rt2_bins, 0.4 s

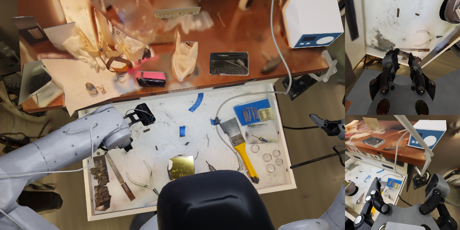R 355 -444 330, 90 37 -24, 38 -93 -2, 121. L 345 177 187, -1 -2 -100, -89 -45 2, 23. Camera 184 41 1275, 20 -3 -98, -13 -99 0

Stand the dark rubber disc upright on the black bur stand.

0 128 128 128 128 128 128 0 125 60 78 173 144 97 208
